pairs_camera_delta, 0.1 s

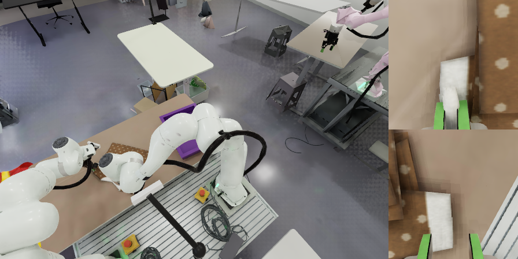R -336 345 1030, 13 63 77, 85 33 -41, 36. L -637 243 1127, -4 54 84, 98 18 -7, 12. Camera 1081, 0 -58 -82

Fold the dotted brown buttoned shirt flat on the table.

R: position x=-1 y=+5 z=+6 rotation rx=+0.2 ry=-0.1 rz=+0.1 grip=-1 | L: position x=+0 y=+0 z=+0 rotation rx=+0.0 ry=+0.0 rz=-0.1 grip=-11
